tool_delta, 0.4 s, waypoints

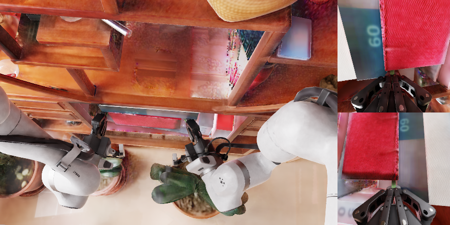R 60 1113 297, -39 13 91, -4 -99 12, 0. L -222 1116 321, 25 13 96, -2 99 -13, 0. Camera 1291, 0 96 27, 100 0 0

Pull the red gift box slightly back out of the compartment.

R531501495500505502501 L532508484497505497501
